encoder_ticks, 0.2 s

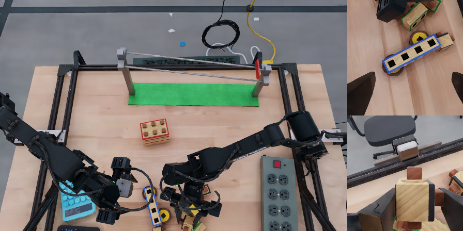R joints 15 120 83 -21 -45 -39, -246 -24 95, -78 18 -60, 31 94 -13, 43. L joints -34 84 64 -40 -12 -21, -175 143 158, -10 -52 -85, -98 18 0, 80. Camera -304 2 1023, 41 1 -91, 0 -100 -1
2216,3416,2996,1810,1534,1604,43,1656,3007,2778,1590,1907,1811,80

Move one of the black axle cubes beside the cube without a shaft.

2197,3379,3012,1708,1583,1534,0,1656,3007,2778,1590,1907,1811,80
